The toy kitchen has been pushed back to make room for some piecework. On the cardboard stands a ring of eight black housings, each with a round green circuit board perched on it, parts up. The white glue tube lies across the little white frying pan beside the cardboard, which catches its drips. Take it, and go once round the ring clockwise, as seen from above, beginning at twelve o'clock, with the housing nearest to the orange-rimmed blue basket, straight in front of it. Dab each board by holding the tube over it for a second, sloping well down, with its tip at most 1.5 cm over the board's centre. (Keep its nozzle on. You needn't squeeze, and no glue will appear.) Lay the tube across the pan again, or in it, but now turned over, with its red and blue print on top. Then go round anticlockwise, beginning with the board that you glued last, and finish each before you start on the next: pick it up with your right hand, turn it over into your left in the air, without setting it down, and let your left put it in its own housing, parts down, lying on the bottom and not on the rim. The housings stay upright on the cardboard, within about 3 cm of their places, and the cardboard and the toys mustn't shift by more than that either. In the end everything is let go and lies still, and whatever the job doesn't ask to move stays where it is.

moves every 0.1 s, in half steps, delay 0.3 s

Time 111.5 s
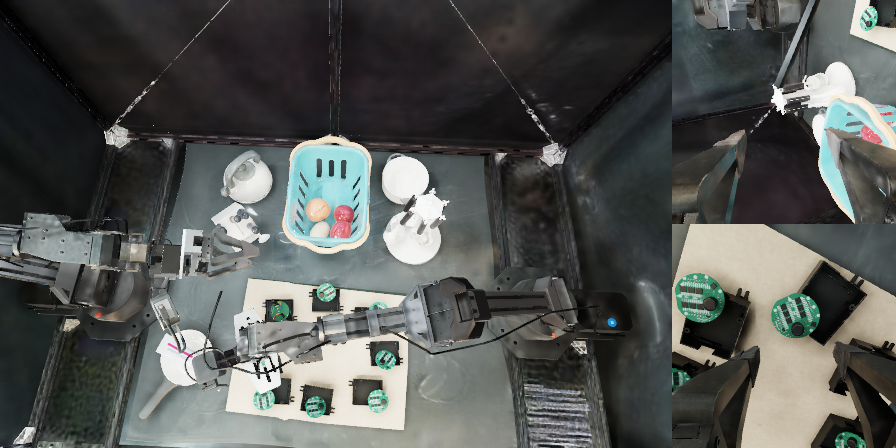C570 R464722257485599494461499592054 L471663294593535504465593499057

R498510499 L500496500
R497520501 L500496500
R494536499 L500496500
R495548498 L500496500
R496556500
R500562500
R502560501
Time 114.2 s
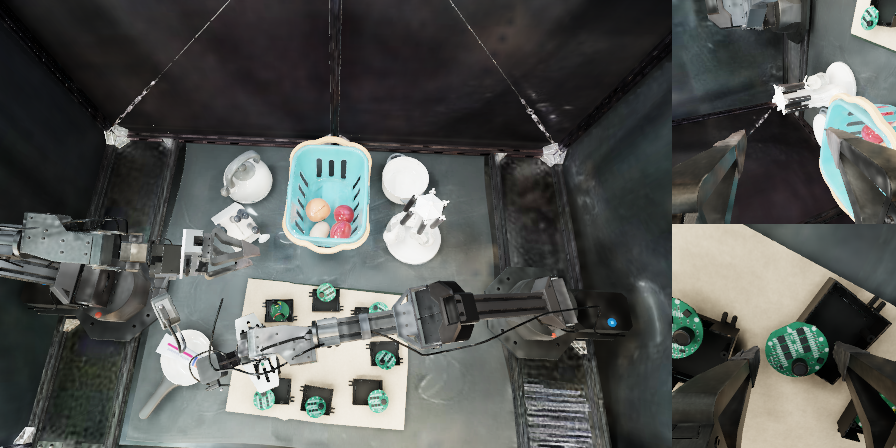C570 R462736257485599494461499592050 L471662294593535504465594499057

R498492499499500502490
R496490498499500502490
R500480500
R500470500
R504450500
R506430501500500504490
R506424501493502515490
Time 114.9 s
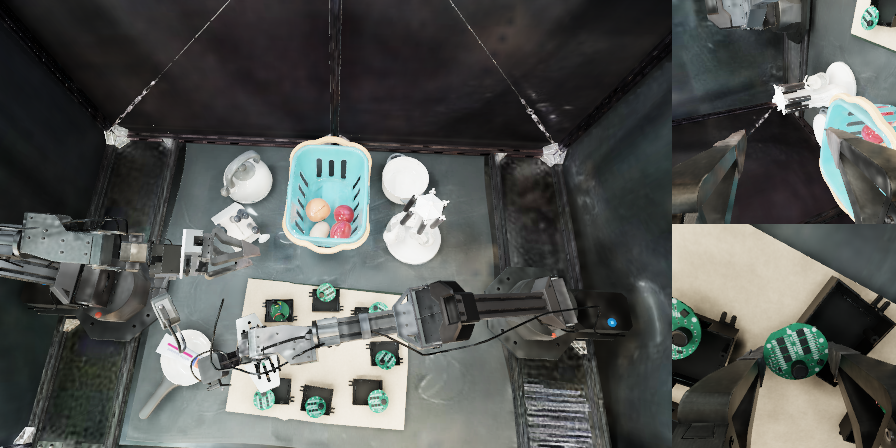C570 R462736257485599494461500592043 L471662294594535504465594499057

R509432504491504520490
R512442503487508529490
R515448505485510537490
R517450506484512541490
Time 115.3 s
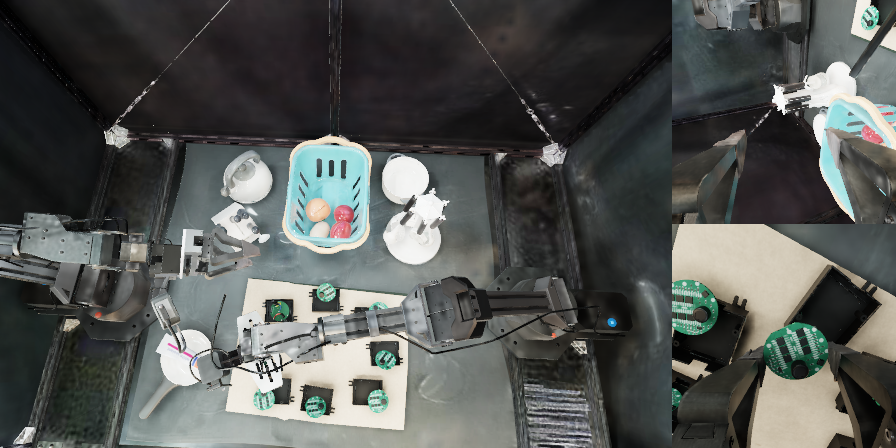C570 R464727257482598492461500592043 L471662294594535504465594499057

R519452506483512543490
R521454507484514541490
R520454509486514542490
R521460512488516543490
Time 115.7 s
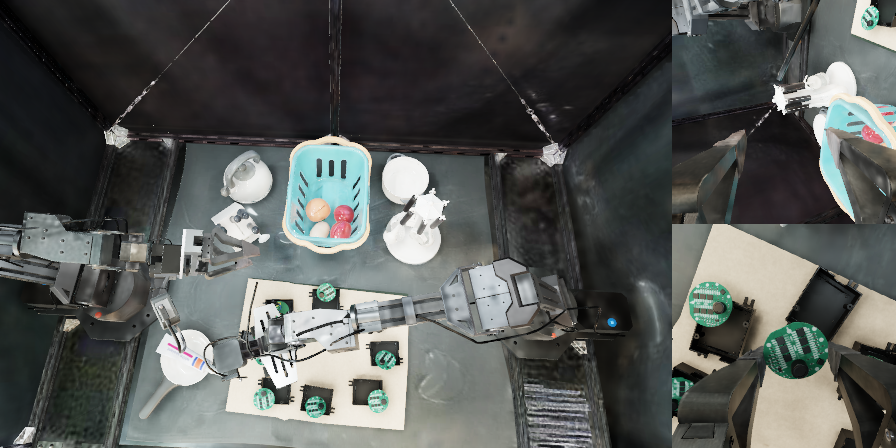C570 R467719257461591485467501594043 L471662294594535504465594499057

R520460513488518543490
R524464515490518542490
R524466515491518540490
R525466513491518540490
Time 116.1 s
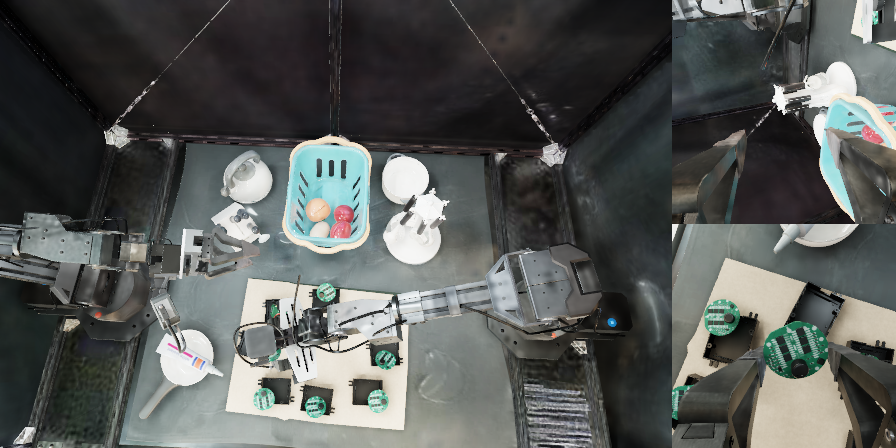C570 R471711259437576483475501597043 L471662294594535504465594499057

R528470510491516540490
R532470508490514542490
R531472509490514542490
R533474510493514541490 L507508494500504496500
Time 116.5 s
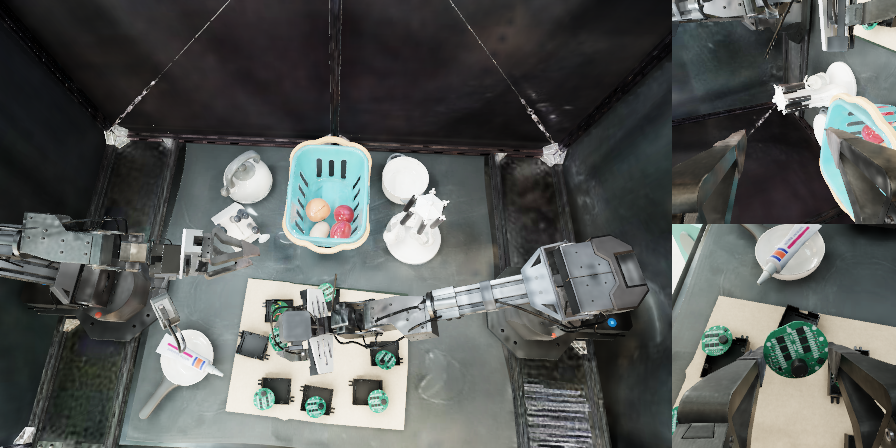C570 R474703264418557488486501599043 L471662294594535504465594499057

R536476514495514540490 L514518489499506493500
R537476515497514540490 L526544477496510489500
R541478516500514539490 L534564467496514485500
R528492506500510524490 L524554476498512490500
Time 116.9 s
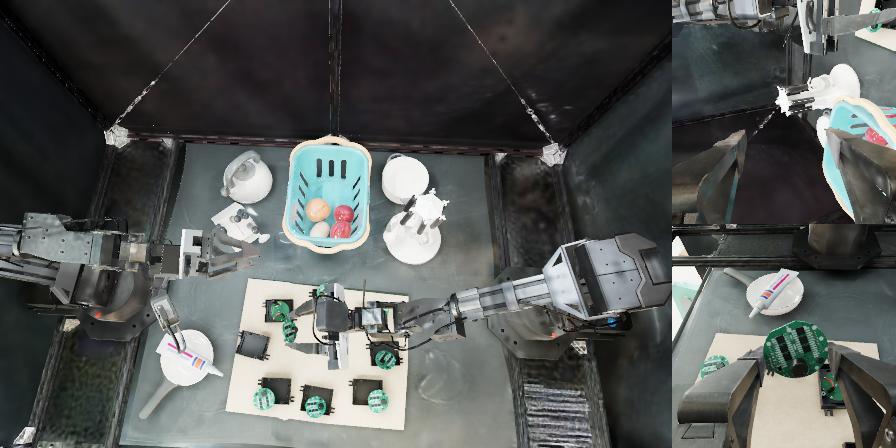C570 R480696267406533495496504600043 L472661293594533502467594500057

R528494506500510524490 L522554475496510489500
R535492509503510528490 L527562468494512484500
R530500507504508521490 L522556475494510489500
R528506506505508518490 L520552474495508487500
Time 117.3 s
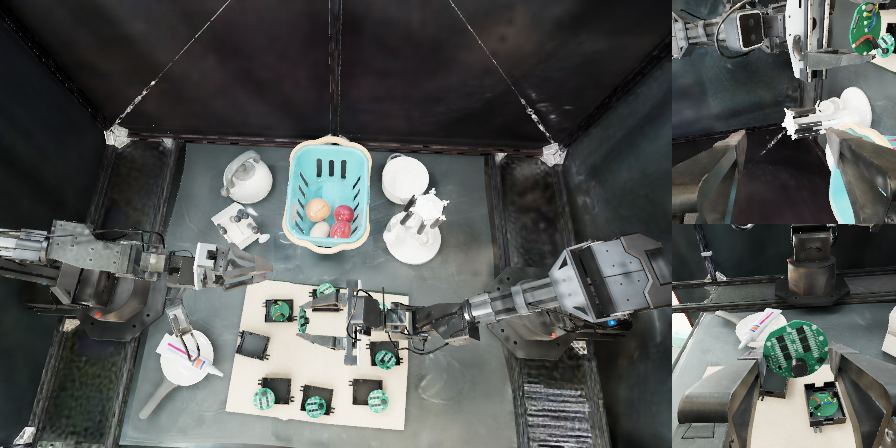C570 R486691271401511504504504600043 L478668288597524494476597499057

R529512504505508518490 L520552474498506486500
R528512501506506516490 L519550473498506486500
R520516500506504511490 L512544477500504489500
R513520495505502504490 L508540482502500490500
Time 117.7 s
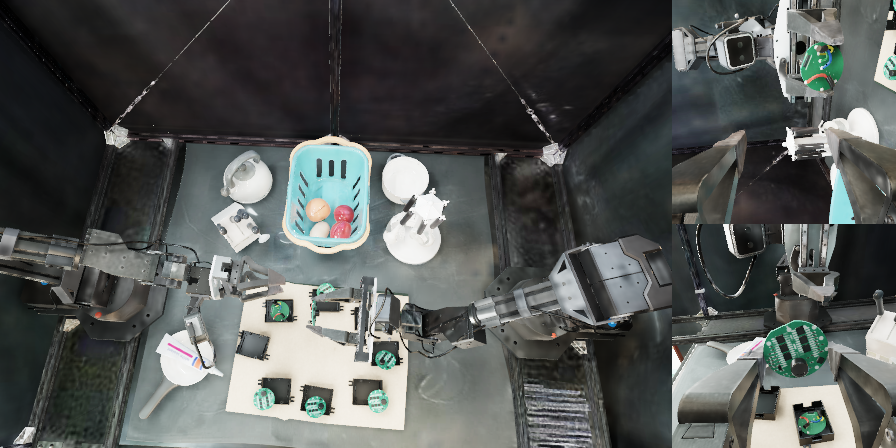C570 R491686275401493511511504599043 L483675284598514489485599498057

R510524493504500502490 L507536484503500493500
R508526493 L504530486502500495500
R506526492503500497490 L500526489502500496500
R504528491 L497522492
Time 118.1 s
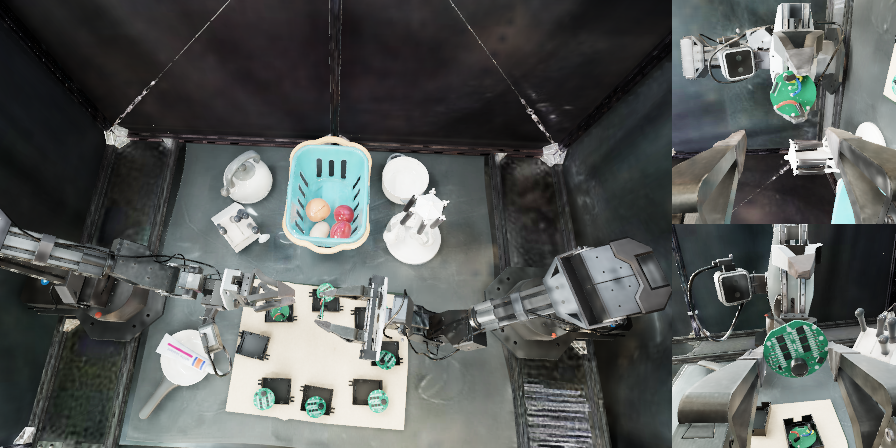C570 R494683276403483515514503599043 L487681281599506487494600498057

R500528489 L498524490503500499500
R499530487502496495490 L497524492503500497500
R499528488502496495490 L498526490504500495500
R500530489501496494490 L495520491
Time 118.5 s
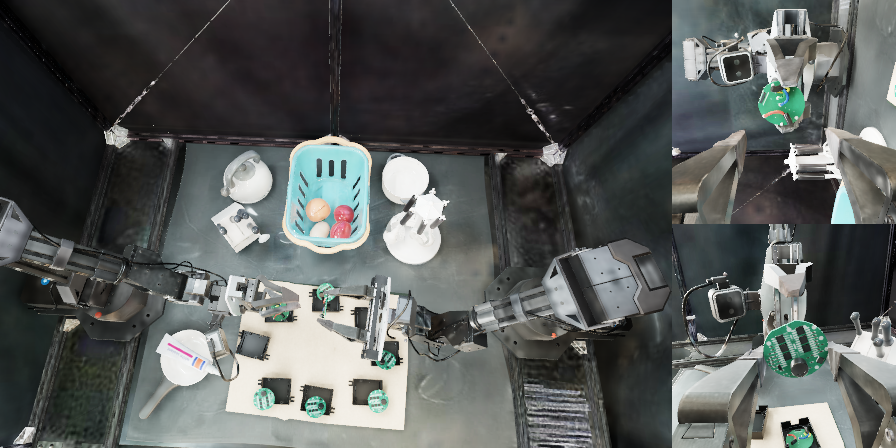C570 R496683277403481516516503599043 L489684279599502488497600498057

R500520489501498494490 L492516494
R501514494 L491512496
R499506497 L491512496
L491512496
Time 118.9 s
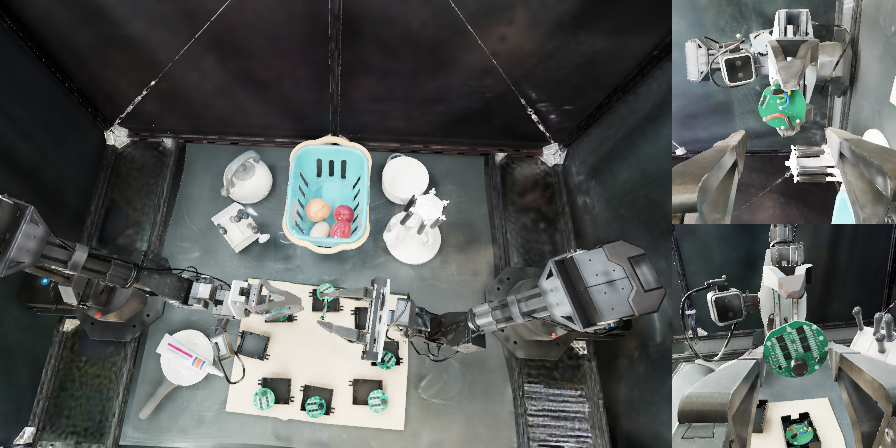C570 R495685276403483515515502599043 L490685278599499488501600499057

L493508497
L495506498
hold
hold
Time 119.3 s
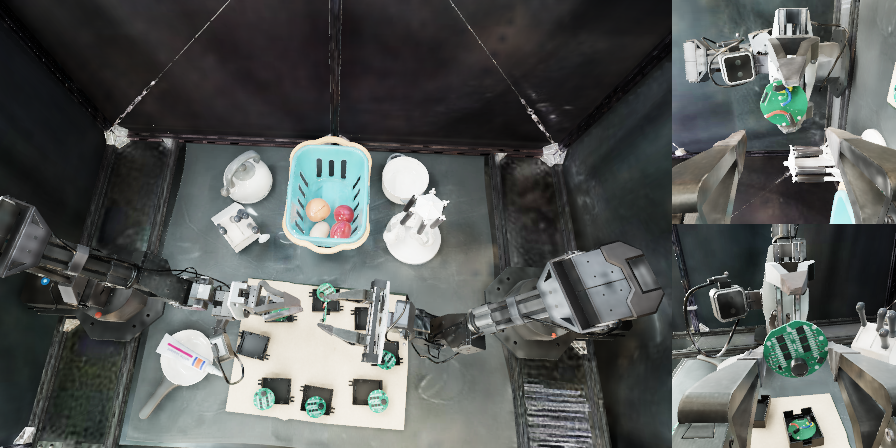C570 R495686275402484515515502599043 L489687278599500488500600500057

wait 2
L514498498
L526498496501500503500
L540494494
L543492493
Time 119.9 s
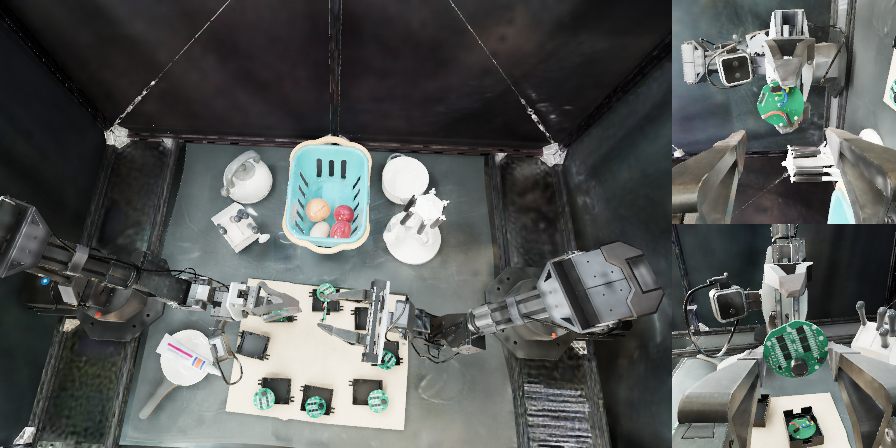C570 R495687275402484515515502599043 L489687278599500488499600500057

L537490495
L533490495
L528490495
L524488495
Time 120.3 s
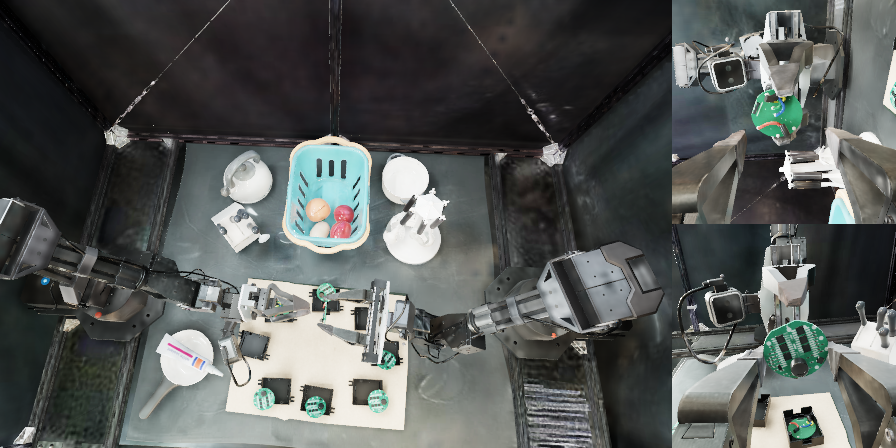C570 R495687275402484515515502599043 L494688277599503488498600501057

L521490496
L523490497
L523490497
L521488496
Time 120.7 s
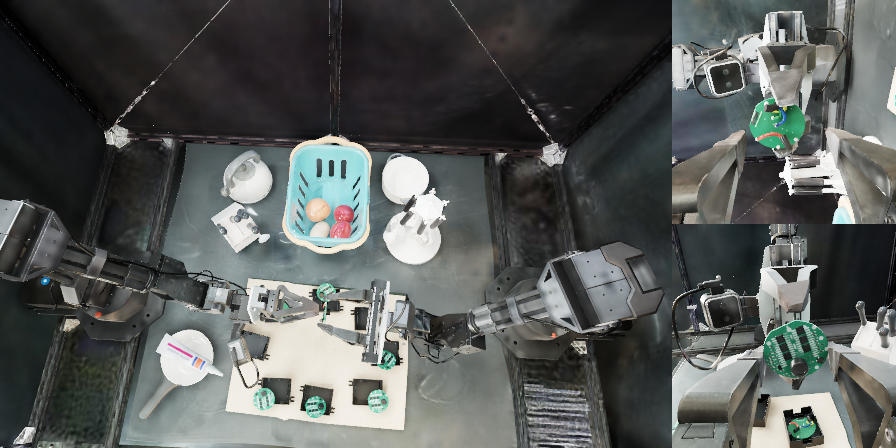C570 R495687275402484515515502599043 L497688276599503488497600501057

L515490500
L509490500
L508488501
L508488501
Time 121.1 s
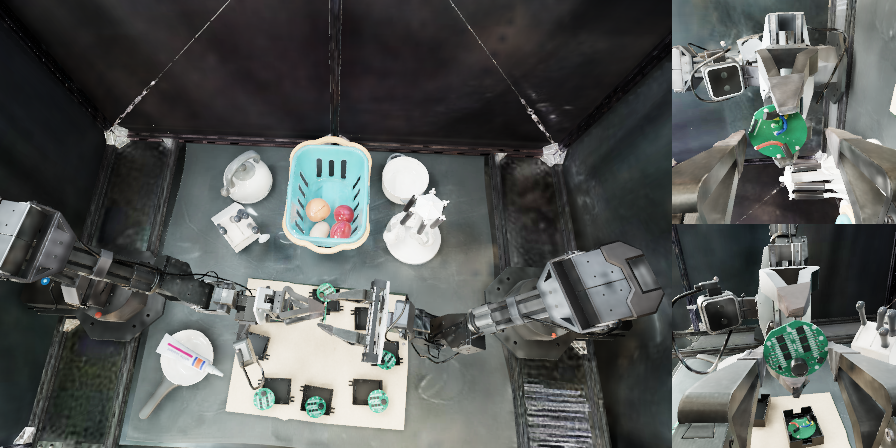C570 R495687275402484515515502599043 L500688276599503488497600501057

L507488499
L504492500
L504494502
L502496501
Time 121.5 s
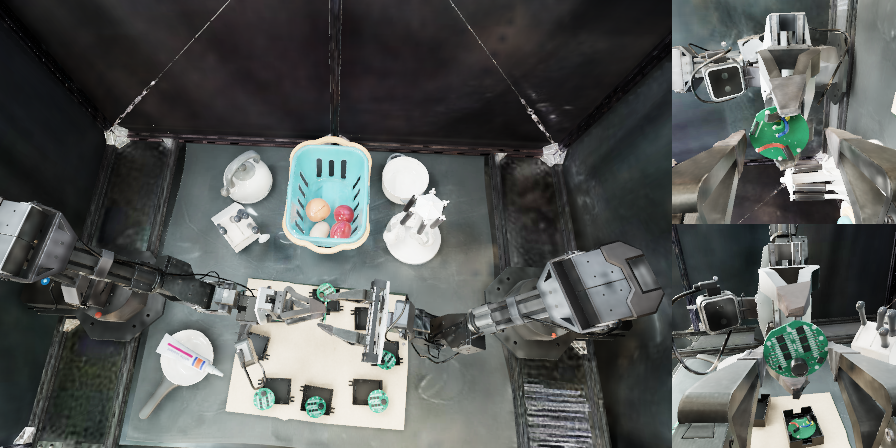C570 R495687275402484515515502599043 L500688276599502488498600501057

hold
hold
hold
hold
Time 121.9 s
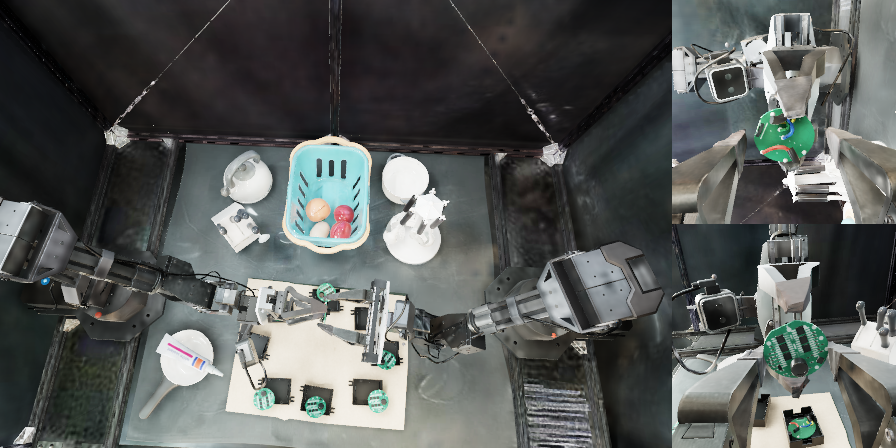C570 R495687275402484515515502599043 L501687276599502487498600501057

L500500500500500500475
L499500502499500502475
L499500502499500502486
L500500500500500500491
L500500500498500499491
L500500500500500500491
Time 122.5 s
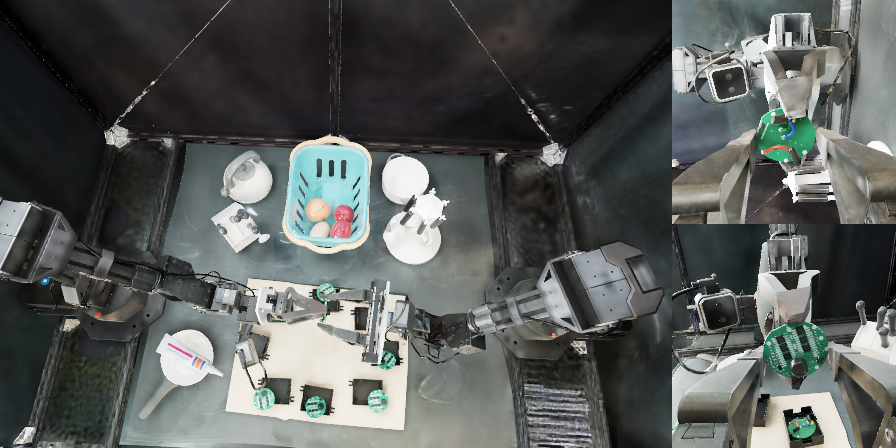C570 R495687275402484515515502599043 L501687276599502487498600501042

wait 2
R502500501499500502514
R500500500500500500513
R500500500500500500509
hold
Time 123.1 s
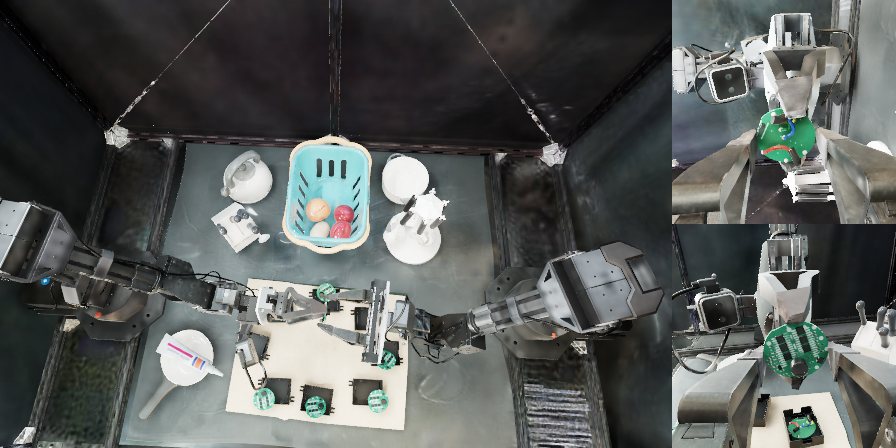C570 R495687275402484515515502599045 L501687276599502487498600501042

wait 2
R512504503
R525506507
R551512509498498499500
R568512511
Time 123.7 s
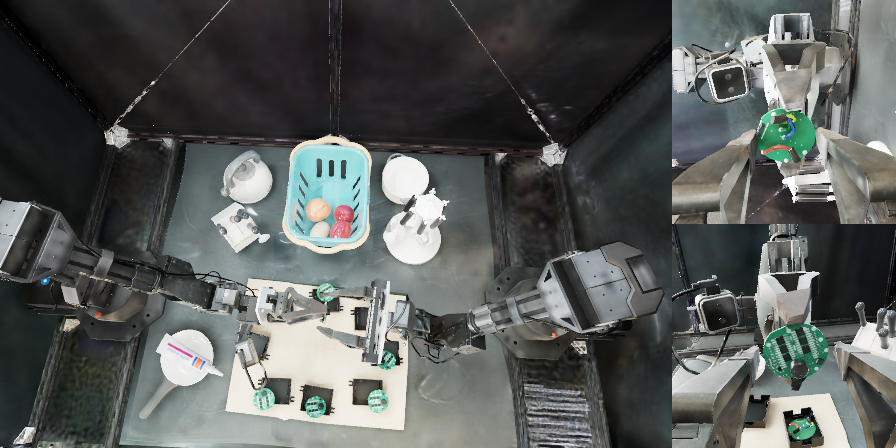C570 R496686275402484515515502599055 L501687275599502487498600500042

R557520495493490492500 L496504498498500505490
R542528475489484486500 L493508497495500511490
R519536452484478477500 L481516494492502523490
R504540438479474473500 L469524491490504533490
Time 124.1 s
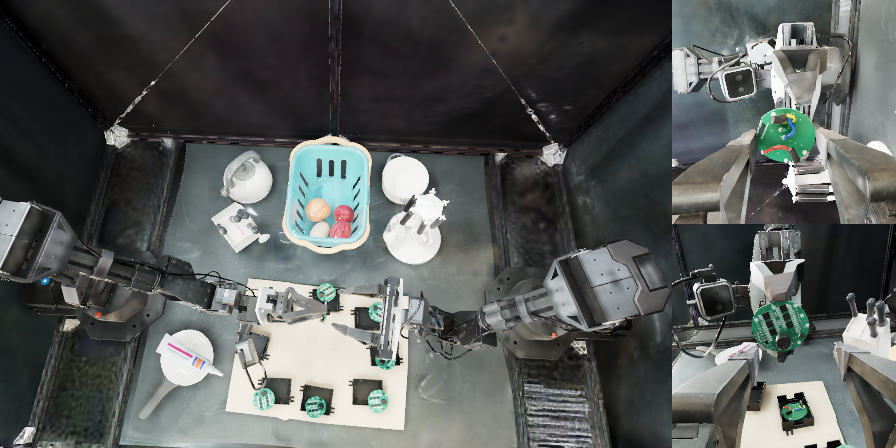C570 R503689277402485514514502599055 L501687276599502487498600500042

R494542434478474471500 L460532487488504541490
R490538434479476469500 L455540482489504543490
R487532435480478467500 L454544481489502545490
R487528435480478467500 L453542483489500545490
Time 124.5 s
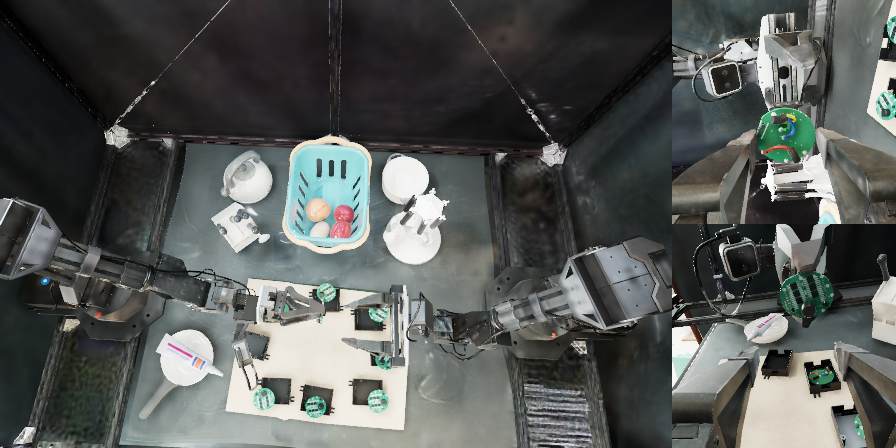C570 R506696270400500503503512599055 L498690275598516487483598495042

R488526438482480466500 L452542485490500546490
R489524440485482465500 L455540484490498546490
R490520445488484464500 L460534482491498544490
R491520448489486462500 L460530482491498544490
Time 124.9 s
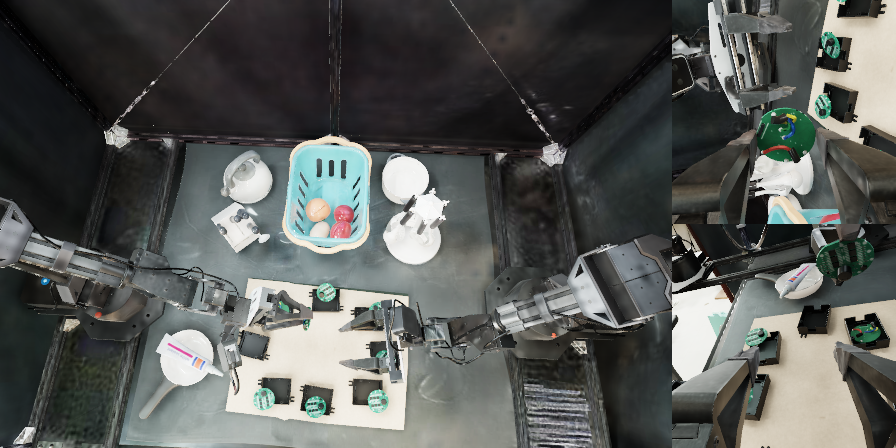C570 R504703259403521489494525597055 L490698273590541484457589488042

R490516454492490459500 L459530484493496545490
R491512457496492461500 L459530484494494543490
R492508459498494460500 L460530482498494543490
R492506464500496461500 L459532484500496544490
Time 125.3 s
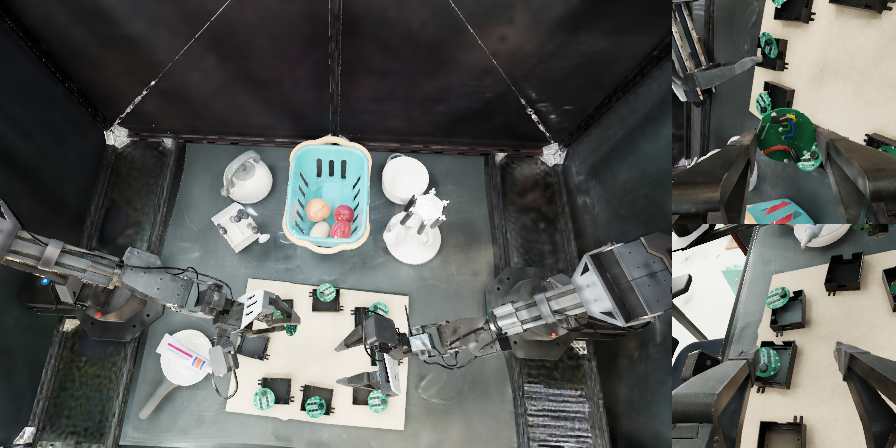C570 R503709251412543478494534594055 L482706271575564483434573482042

R494508469501498459500 L461534485500494544490
R496510474502500457500 L459538484501492547490
R496508479504500456500 L457538483503492547490
R497506481508502458500 L457536483504494545490
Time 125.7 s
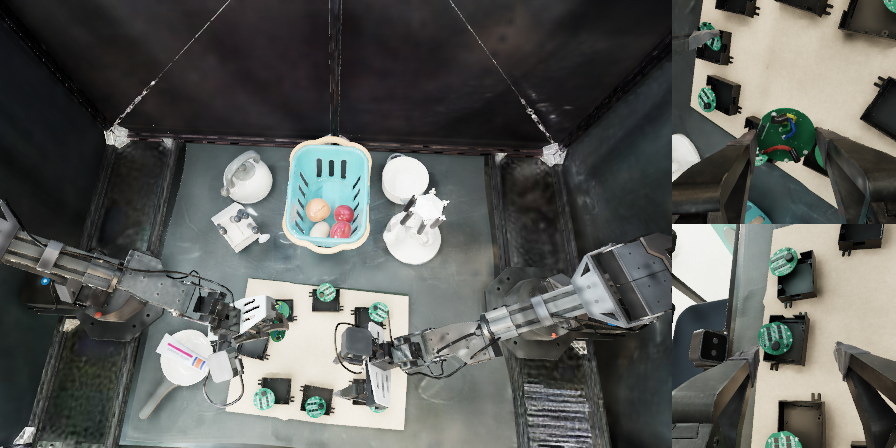C570 R502712245427564476500536593055 L474711269556581484418552476042

R499502487509504460500 L459536484505494544490
R500498489510504467500 L463532485507494538490
R500496491508504477500 L471524487507494529490
R497496492506502487500 L474520489506496525490
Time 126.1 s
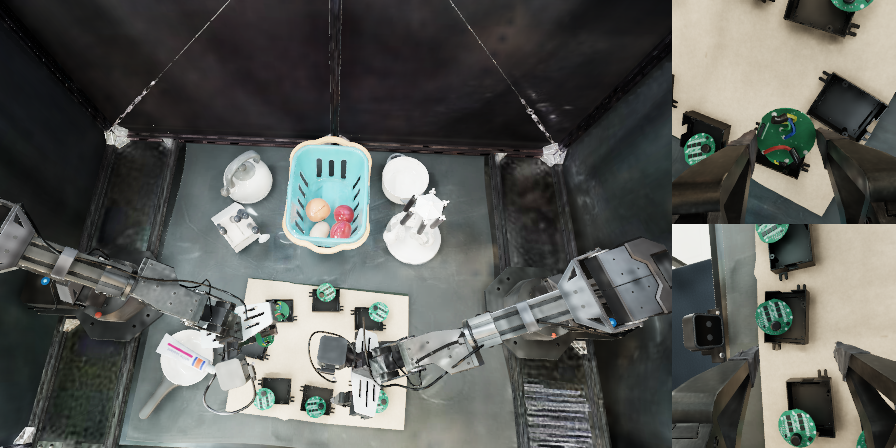C570 R502715243447582479512532594055 L466718267532594488408528471041

R495494491503500493500 L480516491505498522490
R495492491502500495500 L482514492505500518490
R495492491 L484512493504500515490
R495492491501502498500 L486512492502500514490
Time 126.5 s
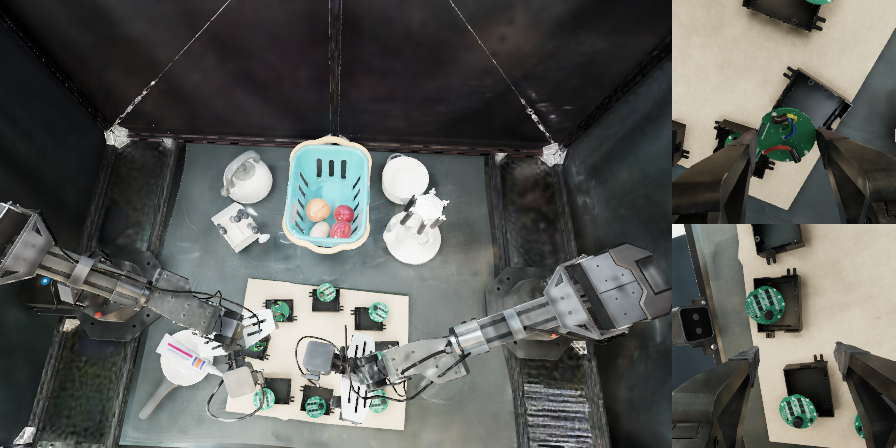C570 R503715243458590484518525595055 L461722265515599492406512467041

R495494491 L485512493504498515490
R497494492 L485510493504498515490
R496494494 L488508492504500511490
R497496497 L494504493502502505490
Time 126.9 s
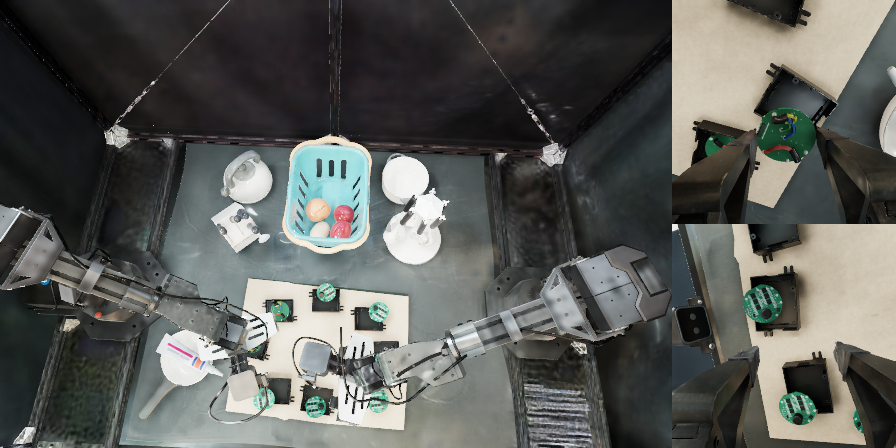C570 R502715243461591486520523595055 L458724265506600495406504465041

L497500497
hold
hold
hold
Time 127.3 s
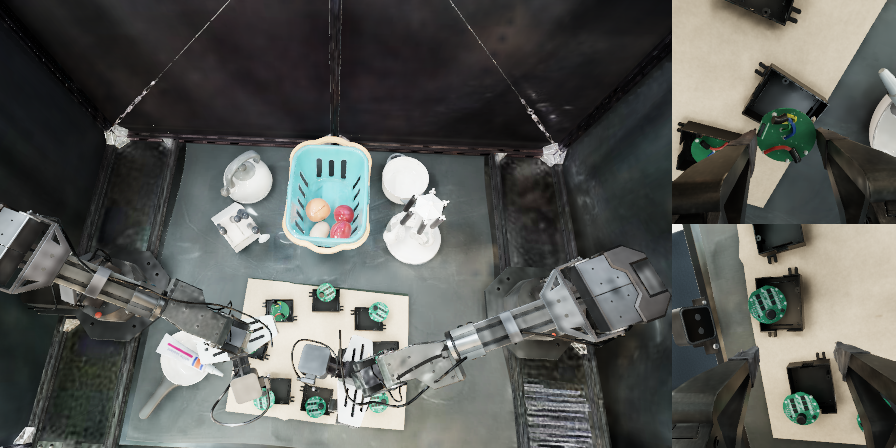C570 R502714242461591486519524595055 L457725264501600496407500464041

hold
hold
hold
hold
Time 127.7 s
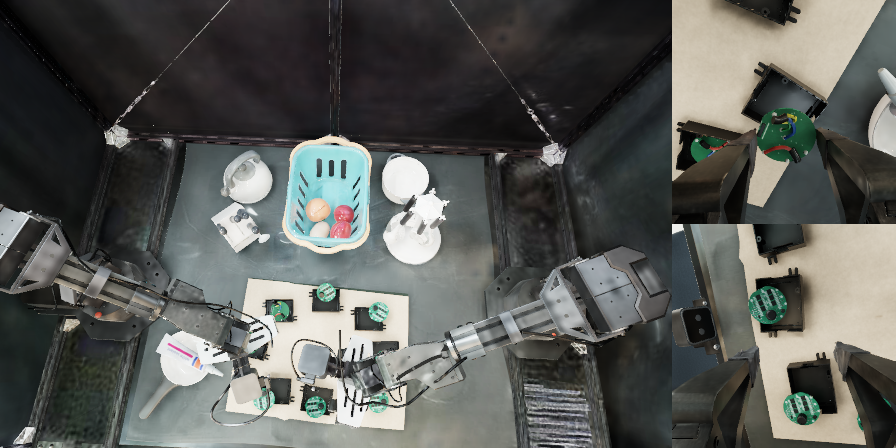C570 R502714242461591486520524595055 L457725264501600496407500464041

hold
L499512497
L501522498
L498532499499500502490
L495534502
L489532504
L489526504
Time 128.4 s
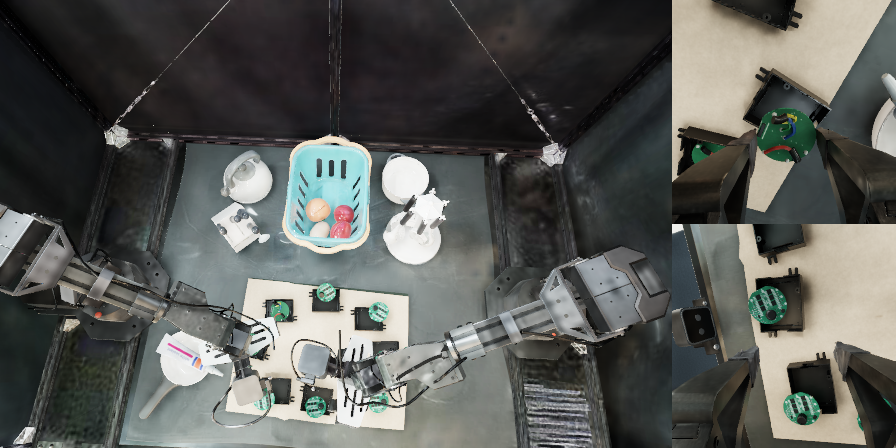C570 R502714242461591486520524595055 L458727263502600496406500465041

L489526506
L489520504
L489520504
L489522506
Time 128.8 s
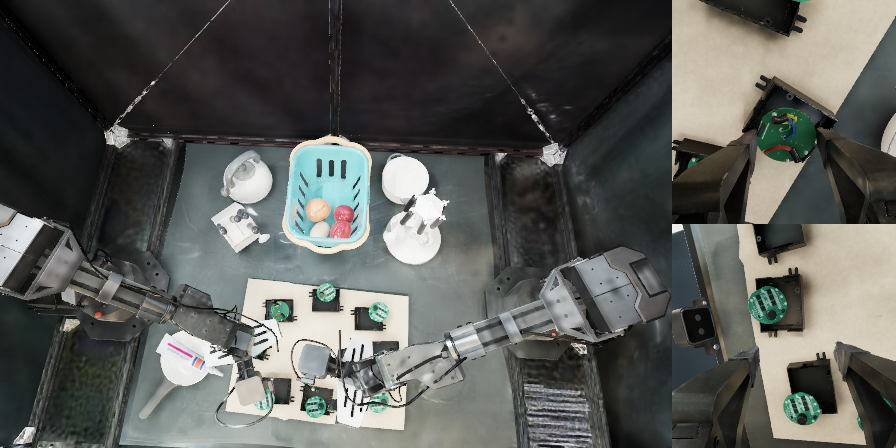C570 R502714242461591486520524595055 L458731263502600496406500465041

L489520506
L489514506
L489510506
L489508506
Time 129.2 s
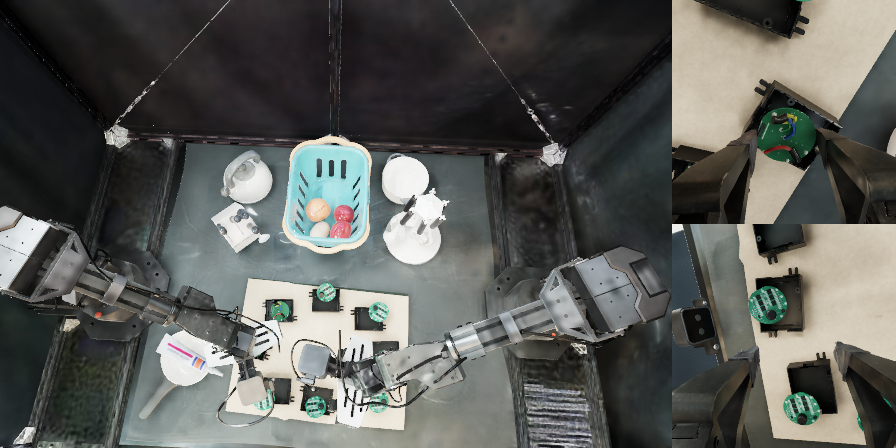C570 R502714242461591486520524595055 L458733263502600496406500465041

L489508506
L489508506
L489508506
L494504504
L496502505
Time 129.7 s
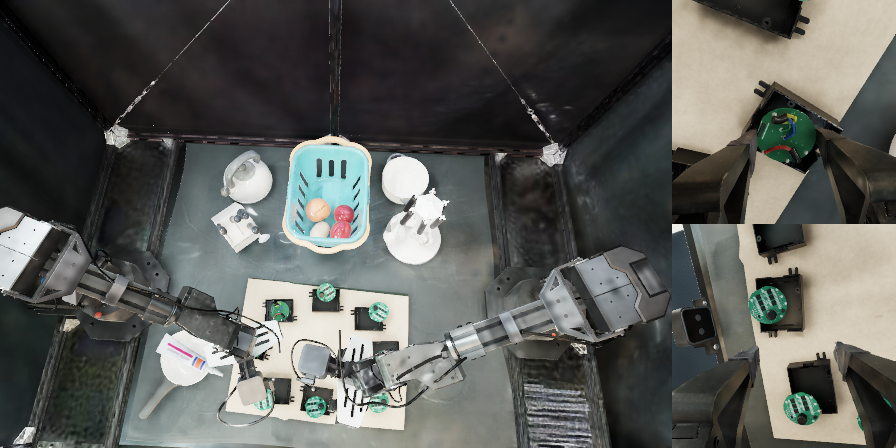C570 R502714242461591486520524595055 L458734263501600496406500465041

hold
hold
hold
hold
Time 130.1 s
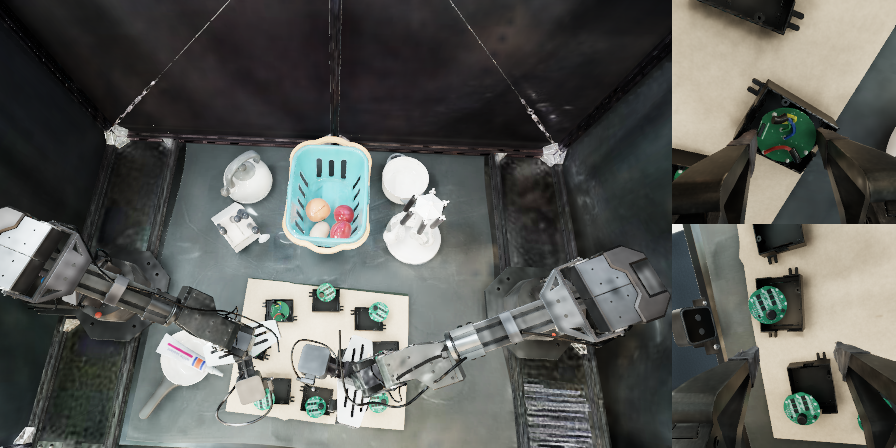C570 R502714242461591486520524595055 L457735263500600496406499465041

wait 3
L500500500497500501490
hold
hold
L500500500
hold
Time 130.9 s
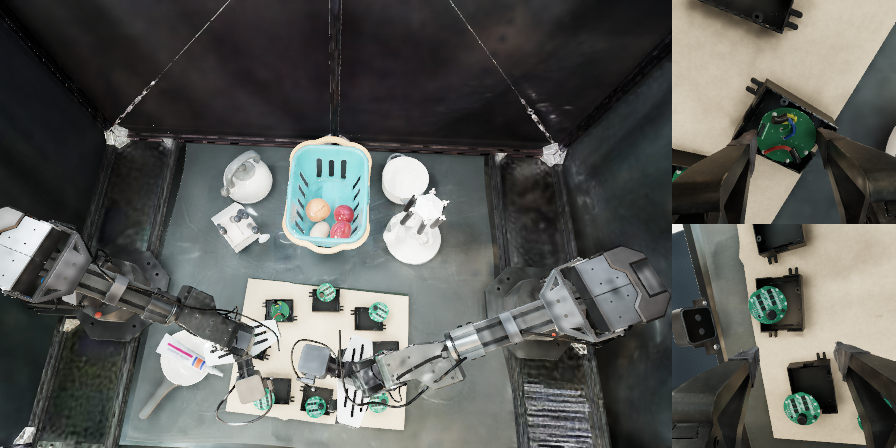C570 R502714242461591486520524595055 L457735263500600496406498465041

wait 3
L500500500502500501514
L500500500502500501507
hold
hold
